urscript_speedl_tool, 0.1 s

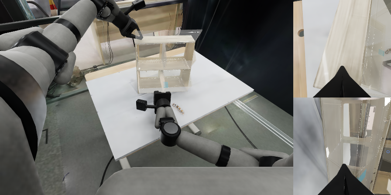R 61 474 484, -7 25 97, -2 -97 25, 0. L -27 272 630, 68 70 21, 28 2 -96, 0. Base. Camera 536, 0 72 69, 100 0 0

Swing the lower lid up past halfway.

speedl(in_tool([-0.011, 0.015, 0.045, -0.01, -0.03, 0.00]), a=5) # right
rq_move(255) # right
speedl(in_tool([0.000, 0.000, 0.000, 0.00, 0.00, 0.00]), a=5) # left
rq_move(255) # left
set_base([-0.001, 0.001, 0.01])
